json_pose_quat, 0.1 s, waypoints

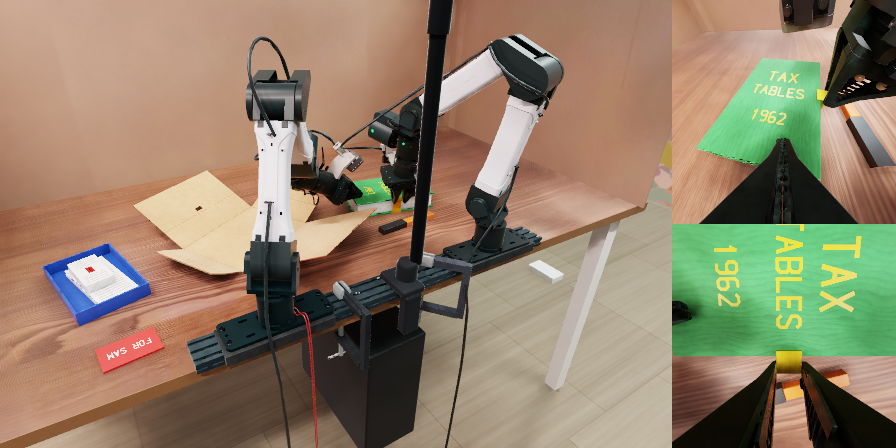R 241 -183 49, 27 -9 -96, -22 -98 3, 22. L 313 -103 54, 1 -89 -47, -100 1 -3, 0. Camera -592 453 565, 76 -42 -49, -48 -88 0
{"right": {"position": [0.241, -0.183, 0.049], "rotation": [0.031, 0.984, -0.107, 0.139], "gripper": 0.022}, "left": {"position": [0.313, -0.103, 0.054], "rotation": [0.357, 0.598, -0.613, 0.374], "gripper": 0.000}}

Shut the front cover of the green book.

{"right": {"position": [0.245, -0.182, 0.050], "rotation": [0.018, 0.990, -0.103, 0.095], "gripper": 0.012}, "left": {"position": [0.302, -0.101, 0.036], "rotation": [0.355, 0.611, -0.614, 0.352], "gripper": 0.001}}
